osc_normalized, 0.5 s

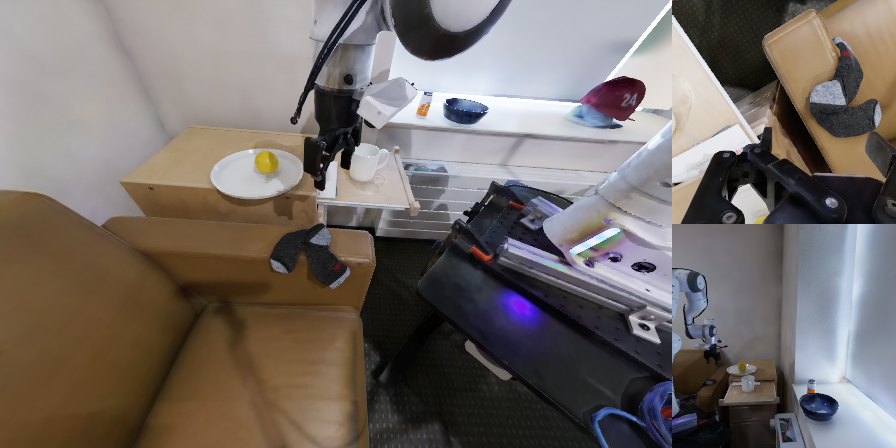R 422 310 172, 1 0 -100, -22 98 -1, 88. Camera 160 571 421, 48 -51 -72, -69 -72 6

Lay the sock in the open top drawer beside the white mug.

[0.007, 0.133, -0.146, 0.006, 0.014, 0.014, -1.00]
